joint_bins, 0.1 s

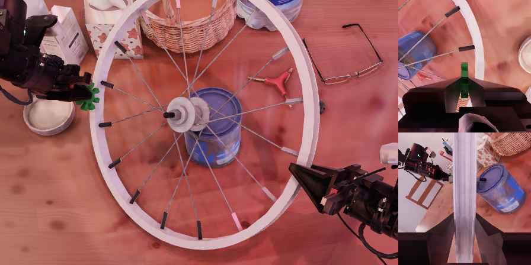R joints 11 65 23 30 -41 38, 298 -129 200, 60 77 -21, 44 -54 -71, 22. L joints -2 125 120 -69 28 15, 480 208 139, 18 -48 -86, 37 84 -39, 9. Camera -7 -15 844, 50 4 -87, -1 -100 -5

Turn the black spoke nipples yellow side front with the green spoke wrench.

125 129 134 120 123 125 0 128 128 128 128 128 128 0
